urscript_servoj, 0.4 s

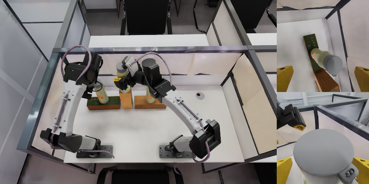R joints 34 74 69 -11 -25 -7, 301 62 354, 48 84 -25, 87 -49 0, 94. L joints -16 78 99 -91 -24 -92, 260 226 318, 42 30 -86, 91 -21 37, 93. Camera -190 -33 992, 51 2 -86, 0 -100 -2
servoj([0.5950, 1.2940, 1.1984, -0.1891, -0.4364, -0.1260]) # right
rq_move(1) # right
servoj([-0.2840, 1.3589, 1.7345, -1.5890, -0.4119, -1.6136]) # left
rq_move(3) # left

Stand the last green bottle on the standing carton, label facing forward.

servoj([0.4858, 1.1473, 1.1468, -0.3411, -0.5334, -0.1641]) # right
rq_move(0) # right
rq_move(0) # left
